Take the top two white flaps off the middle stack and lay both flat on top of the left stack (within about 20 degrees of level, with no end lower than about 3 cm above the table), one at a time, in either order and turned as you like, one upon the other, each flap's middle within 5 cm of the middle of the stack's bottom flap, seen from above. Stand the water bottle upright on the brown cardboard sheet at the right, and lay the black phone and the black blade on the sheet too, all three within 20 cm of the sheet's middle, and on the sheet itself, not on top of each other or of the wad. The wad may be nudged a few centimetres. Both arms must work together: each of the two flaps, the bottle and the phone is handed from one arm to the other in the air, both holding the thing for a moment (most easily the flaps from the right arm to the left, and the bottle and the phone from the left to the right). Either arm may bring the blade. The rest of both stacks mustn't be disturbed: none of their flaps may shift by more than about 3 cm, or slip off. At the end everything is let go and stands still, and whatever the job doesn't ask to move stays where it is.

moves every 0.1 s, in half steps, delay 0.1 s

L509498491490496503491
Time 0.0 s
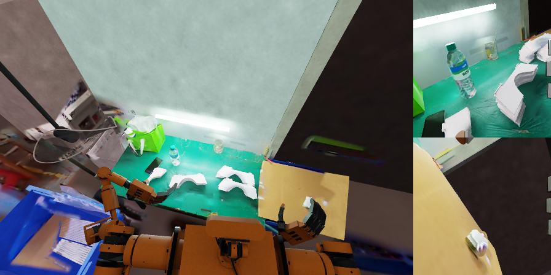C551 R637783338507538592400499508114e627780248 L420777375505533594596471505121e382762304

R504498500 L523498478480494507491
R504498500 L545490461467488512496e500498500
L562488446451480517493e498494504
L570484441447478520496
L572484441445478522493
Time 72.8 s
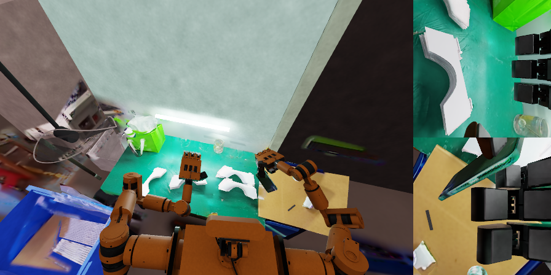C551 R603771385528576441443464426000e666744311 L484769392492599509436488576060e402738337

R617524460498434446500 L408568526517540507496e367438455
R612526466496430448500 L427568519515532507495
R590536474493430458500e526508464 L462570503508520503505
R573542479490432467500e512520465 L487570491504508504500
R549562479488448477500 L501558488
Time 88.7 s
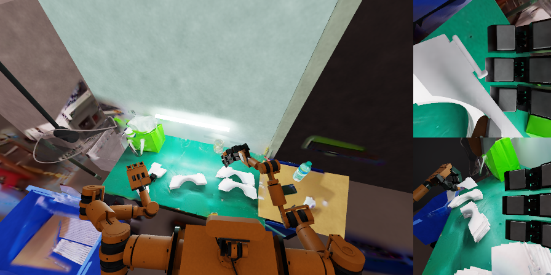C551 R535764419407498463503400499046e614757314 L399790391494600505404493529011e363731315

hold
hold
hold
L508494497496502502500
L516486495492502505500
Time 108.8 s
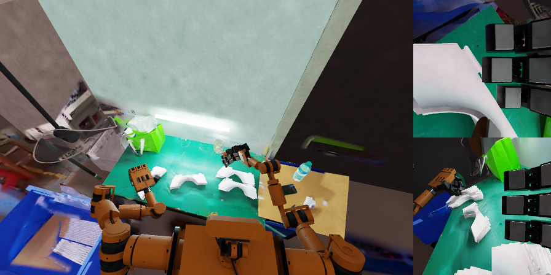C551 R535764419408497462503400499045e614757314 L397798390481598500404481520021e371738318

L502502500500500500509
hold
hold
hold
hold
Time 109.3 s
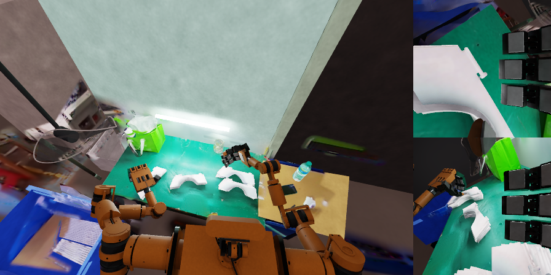C551 R535764419408497462503400499045e614757314 L398798390481598500404481520040e371738319

hold
hold
L504482498
L510466497
L513440509500500498508e496464524
L511418521500500498508e494450532
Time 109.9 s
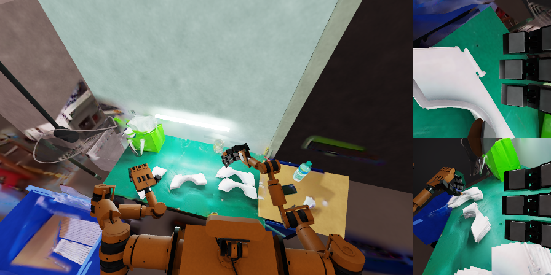C551 R535764419408497462503400499045e614757314 L399796389481598499404481521041e371737319

L510426523
L507444518500498500505
L505470510
L502494502
hold
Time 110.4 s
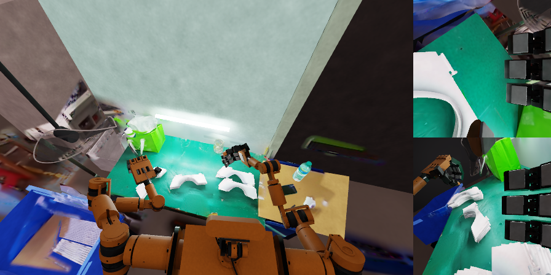C551 R535764419408497462503400499045e614757314 L402780394481598500404482520050e370728324

hold
hold
hold
hold
hold
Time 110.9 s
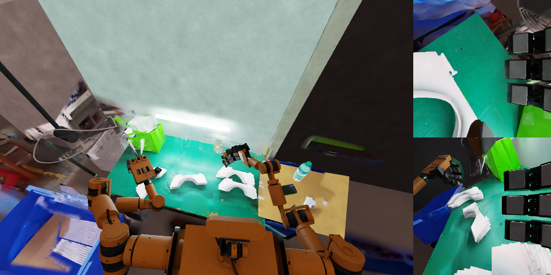C551 R535764419408497462503400499045e614757314 L402780394481598500404482520050e370728324

hold
hold
hold
hold
hold
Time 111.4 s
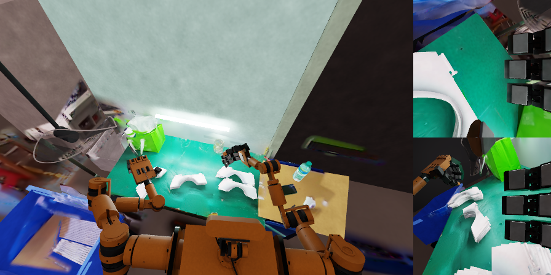C551 R535764419408497462503400499045e614757314 L402780394481598500404482520050e370728324

hold
hold
hold
hold
hold
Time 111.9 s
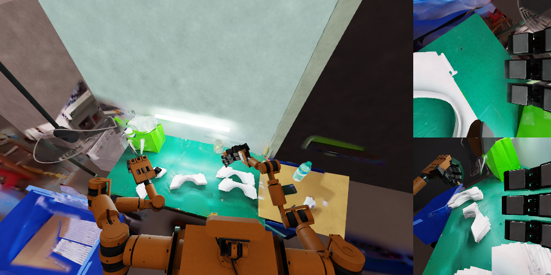C551 R535764419408497462503400499045e614757314 L402780394481598500404482520050e370728324

done
